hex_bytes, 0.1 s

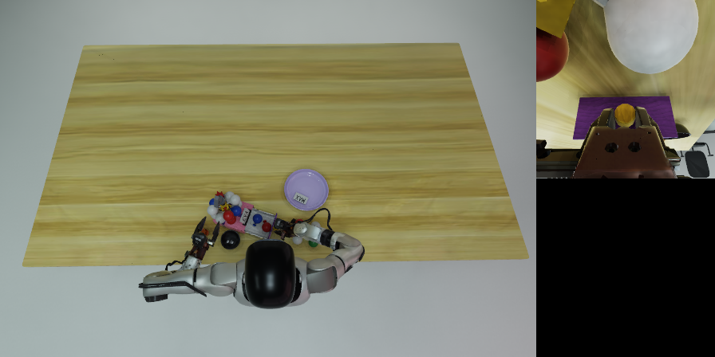R 16 1195 229, -63 75 20, -32 -2 -95, 21. L -218 1006 217, 32 9 94, -95 -1 32, 43. Camera 1230, -2 93 36, 100 2 0

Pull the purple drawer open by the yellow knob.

8357FF7D1800800800FFF80080080080080080076D
